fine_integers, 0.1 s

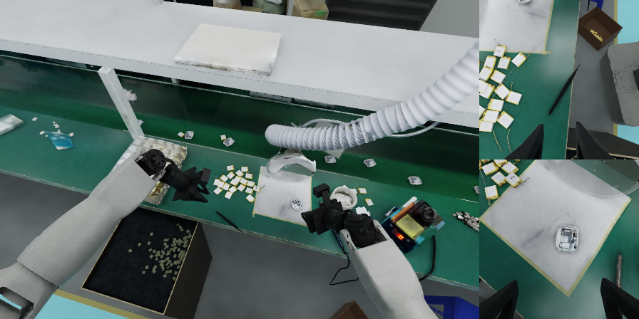R 494 -189 124, 59 27 -76, 43 -90 1, 72. L 515 167 173, -8 -64 -77, -99 13 0, 28. Base. Camera 160 57 860, 59 0 -80, 1 -100 1
49352,-18907,12438,-27461,-6188,-10194,7181,51543,16729,17332,16811,-19209,6131,2764,0,0,0

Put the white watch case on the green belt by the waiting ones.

53038,-17434,10131,-27902,-5104,-10309,7250,51542,16734,17330,16783,-19212,6135,2820,-3,2,1
